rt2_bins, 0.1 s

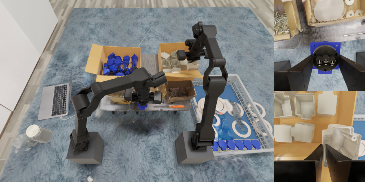R 452 -308 159, 16 1 -99, 7 -100 0, 3. L 197 -15 119, 14 0 -99, -13 -99 -2, 38. Camera -197 15 822, 55 0 -84, 0 -100 0

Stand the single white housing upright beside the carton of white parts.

0 128 128 133 128 125 128 255 128 130 130 127 126 125 164
